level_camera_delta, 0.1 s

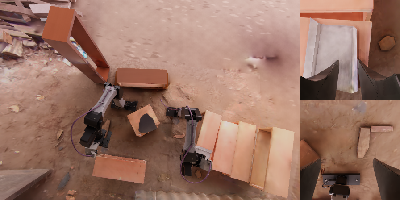R -297 1038 11, -7 89 -46, -99 0 14, 87. L 334 1168 -129, 80 58 -16, -24 7 -97, 32. Camera 1340, 0 97 23, 100 0 0

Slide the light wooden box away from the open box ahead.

R500500500 L490460492493501499501
